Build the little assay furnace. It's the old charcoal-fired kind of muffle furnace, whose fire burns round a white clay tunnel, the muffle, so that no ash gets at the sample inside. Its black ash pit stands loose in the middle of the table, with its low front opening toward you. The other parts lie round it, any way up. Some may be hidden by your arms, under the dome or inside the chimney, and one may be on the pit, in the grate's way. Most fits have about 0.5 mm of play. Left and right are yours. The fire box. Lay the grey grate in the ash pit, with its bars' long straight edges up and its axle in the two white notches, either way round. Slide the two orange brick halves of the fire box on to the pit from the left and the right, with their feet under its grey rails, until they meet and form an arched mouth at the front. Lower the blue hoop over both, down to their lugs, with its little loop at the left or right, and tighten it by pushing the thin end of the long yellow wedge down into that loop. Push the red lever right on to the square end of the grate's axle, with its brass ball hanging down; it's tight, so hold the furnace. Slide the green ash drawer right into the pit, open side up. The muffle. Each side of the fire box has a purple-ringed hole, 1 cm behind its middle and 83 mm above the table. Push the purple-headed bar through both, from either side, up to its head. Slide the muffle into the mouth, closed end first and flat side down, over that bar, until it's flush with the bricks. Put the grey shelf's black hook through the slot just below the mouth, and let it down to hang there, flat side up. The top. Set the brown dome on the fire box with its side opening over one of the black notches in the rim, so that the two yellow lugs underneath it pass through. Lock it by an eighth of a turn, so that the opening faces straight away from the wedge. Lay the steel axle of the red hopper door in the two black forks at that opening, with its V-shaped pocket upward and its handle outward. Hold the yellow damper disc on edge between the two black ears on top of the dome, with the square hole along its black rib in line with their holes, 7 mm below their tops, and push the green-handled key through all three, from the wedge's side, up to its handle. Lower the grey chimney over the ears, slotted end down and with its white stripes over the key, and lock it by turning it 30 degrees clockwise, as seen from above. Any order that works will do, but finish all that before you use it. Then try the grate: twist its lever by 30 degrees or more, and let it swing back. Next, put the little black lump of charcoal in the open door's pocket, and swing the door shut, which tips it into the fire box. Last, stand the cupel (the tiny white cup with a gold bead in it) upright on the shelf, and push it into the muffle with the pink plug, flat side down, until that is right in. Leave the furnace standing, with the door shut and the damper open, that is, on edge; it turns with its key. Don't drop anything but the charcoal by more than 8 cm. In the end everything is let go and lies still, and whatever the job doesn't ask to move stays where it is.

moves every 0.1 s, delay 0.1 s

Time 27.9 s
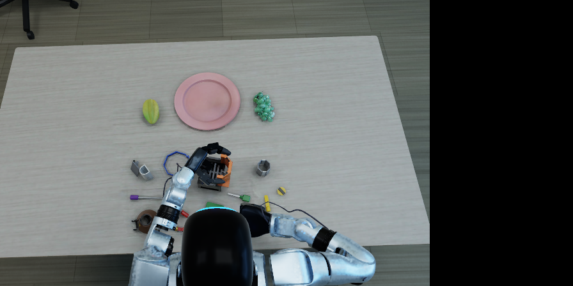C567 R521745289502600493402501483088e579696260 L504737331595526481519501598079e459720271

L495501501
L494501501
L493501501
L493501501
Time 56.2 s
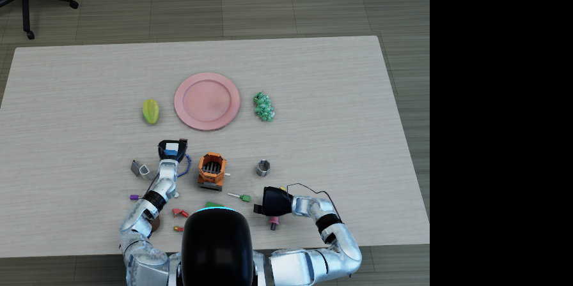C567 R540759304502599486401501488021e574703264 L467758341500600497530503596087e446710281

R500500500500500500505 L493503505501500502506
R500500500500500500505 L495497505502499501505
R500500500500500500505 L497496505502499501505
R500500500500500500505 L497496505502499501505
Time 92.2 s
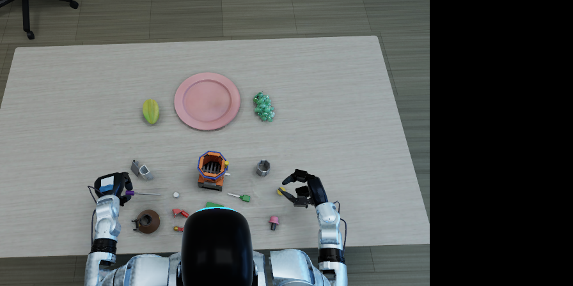C567 R548733313401495514514500599019e567711243 L428746315519598498501501600014e429708250

R500500500500500500505 L529467551509505493490
R500500500500500500505 L541489554508506493490
R500500500500500500505 L547507548506508495490
R500500500500500500505 L551521535505508498490
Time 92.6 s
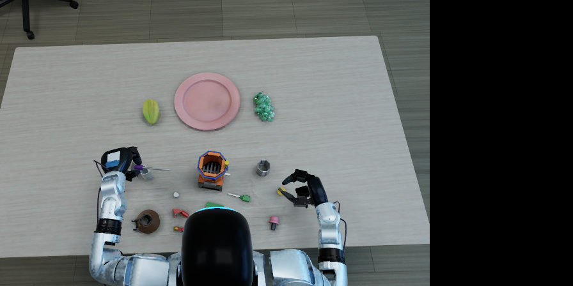C567 R548733313401495514514500599019e567711243 L440738334529595509507488599014e432709262

R500500500500500500505 L551527525504507501490
R500500500500500500505 L539525512502505502490
R500500500500500500505 L527518506501503502490
R500500500500500500505 L512509502501502502490
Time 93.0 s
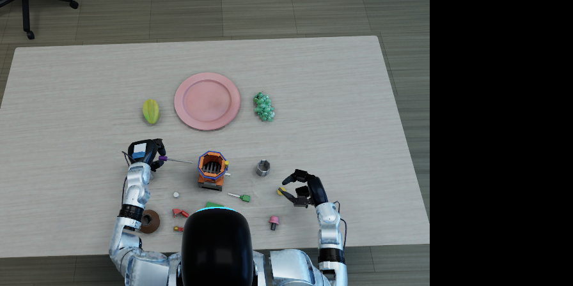C567 R548733313401495514514500599019e567711243 L454746340530595511512485598014e439713269

R500500500500500500505 L509503502
R500500500500500500505 L505498503
R500500500500500500505 L506498502
R500500500500500500505 L506498502
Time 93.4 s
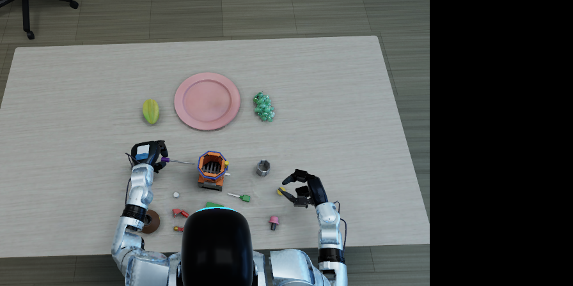C567 R548733313401495514514499599019e567711243 L454747340529595511512485598014e440714270

R500500500500500500505 L506497502
R500500500500500500505 L505497502
R500500500500500500505 L503498502
R500500500500500500505 L502499501
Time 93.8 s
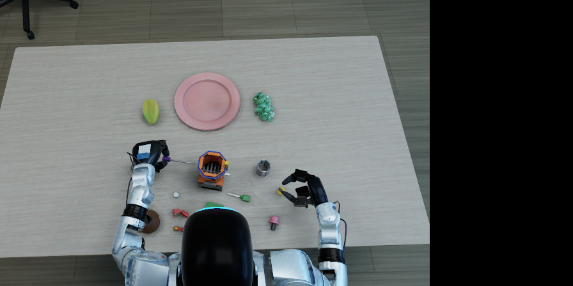C567 R548733313401495514514499599019e567711243 L455747341529595511514484598014e440714270

R500500500500500500505
R500500500500500500505
R500500500500500500505
R500500500500500500505 L504500499
R500500500500500500505 L509500499
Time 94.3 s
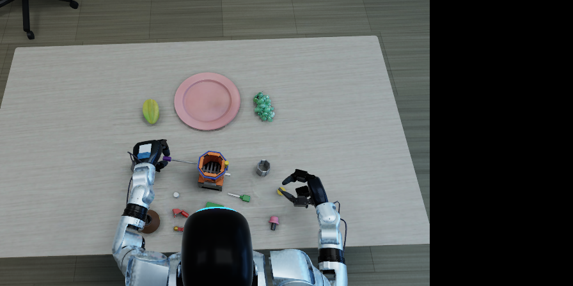C567 R548733313401495514514499599019e567711243 L456747341529595511514484598014e441714270

R500500500500500500505 L508500499
R500500500500500500505 L503500499
R500500500500500500505
R500500500500500500505
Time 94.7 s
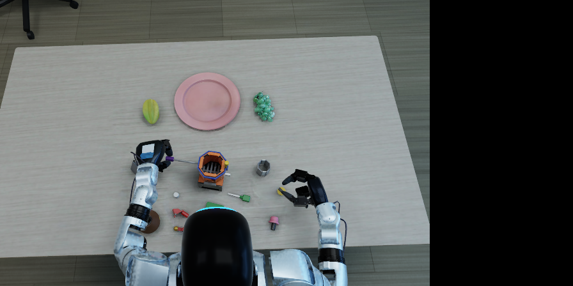C567 R548733313401495514514499599019e567711243 L458746341529595511514484598013e441714270

R500500500500500500505
R500500500500500500505
R500500500500500500505 L501501499
R500500500500500500505 L502501499
R500500500500500500505 L502500499
R500500500500500500505 L503501498
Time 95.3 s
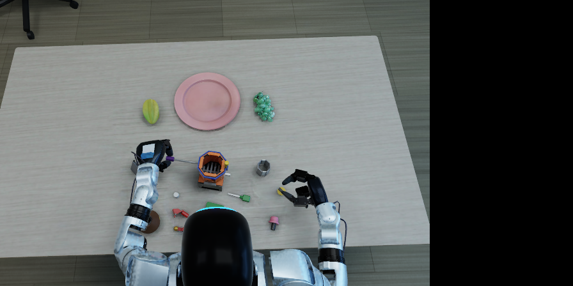C567 R548733313401495514514499599019e567711243 L458746341529595512514484598013e442714270

R500500500500500500505 L503501498
R500500500500500500505 L504501498
R500500500500500500505 L505501498
R500500500500500500505 L508501498
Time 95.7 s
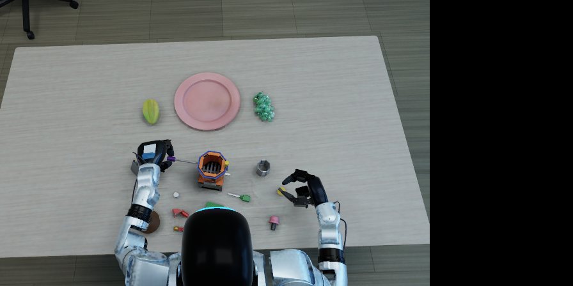C567 R548733313401495514514499599019e567711243 L459746340528595512513484598013e442715270

R500500500500500500505 L507501498
R500500500500500500505 L504501499
R500500500500500500505
R500500500500500500505
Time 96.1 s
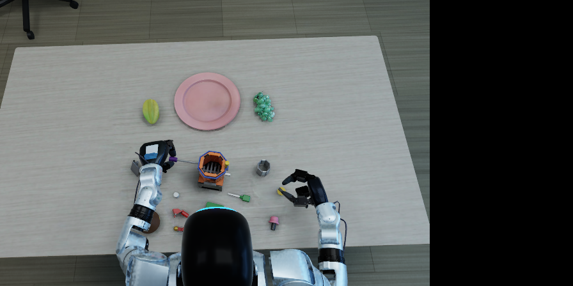C567 R548733313401495514514499599019e567711243 L461746340529595511514484598013e443715270

R500500500500500500505
R500500500500500500505
R500500500500500500505
R500500500500500500505 L506501498
R500500500500500500505 L511501498
R500500500500500500505 L514500497
R500500500500500500505 L513500497
R500500500500500500505 L513499498
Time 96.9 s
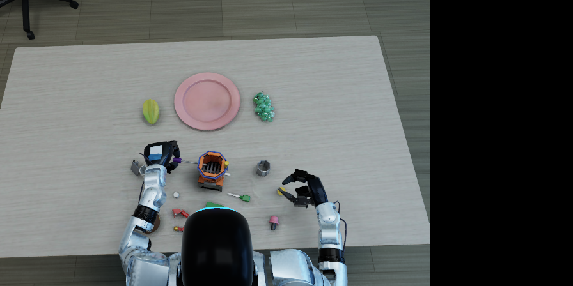C567 R548733313401495514514499599019e567711243 L465746339529595511514484598013e445716270

R500500500500500500505 L513500497
R500500500500500500505 L513500498
R500500500500500500505 L514499498
R500500500500500500505 L514499498
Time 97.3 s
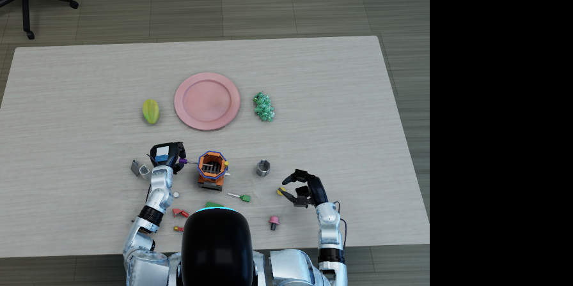C567 R548733313401495514514499599019e567711243 L470747338529595511514484598013e447717270

R500500500500500500505 L515499498
R500500500500500500505 L515499498
R500500500500500500505 L515499498501501500490
R500500500500500500505 L510499499
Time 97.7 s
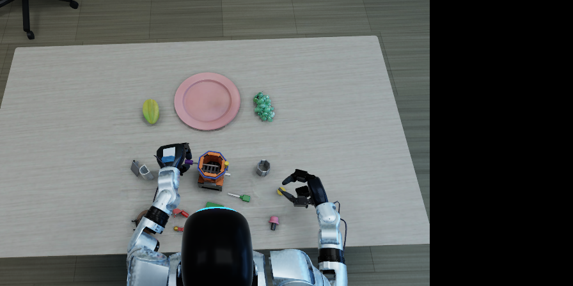C567 R548733313401495514514499599019e567711243 L475747338529595511514484598013e449718270

R500500500500500500505 L505499500
R500500500500500500505 L502499500
R500500500500500500505 L502499500
R500500500500500500505 L502499500
R500500500500500500505 L501499500
R500500500500500500505
